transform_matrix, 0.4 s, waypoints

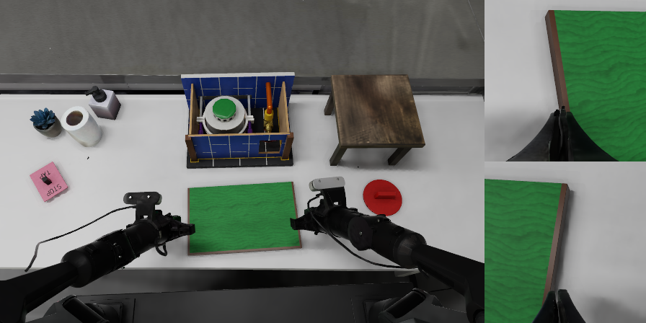R 226 -158 61, 42 31 -85, 20 -95 -24, 0. L 216 157 58, 45 -32 -83, -11 -95 31, 0. Camera 3 5 849, 42 -1 -91, -2 -100 0
right matrix: 0.885 0.196 0.421 0.226 0.065 -0.950 0.306 -0.158 0.460 -0.244 -0.853 0.061; gripper: 0.000
left matrix: 0.885 -0.112 0.453 0.216 0.045 -0.945 -0.323 0.157 0.464 0.306 -0.831 0.058; gripper: 0.000

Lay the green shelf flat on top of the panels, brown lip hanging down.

right matrix: 0.883 0.163 0.440 0.228 0.028 -0.954 0.299 -0.162 0.468 -0.252 -0.847 0.059
left matrix: 0.885 -0.113 0.452 0.216 0.044 -0.945 -0.324 0.157 0.464 0.306 -0.831 0.058
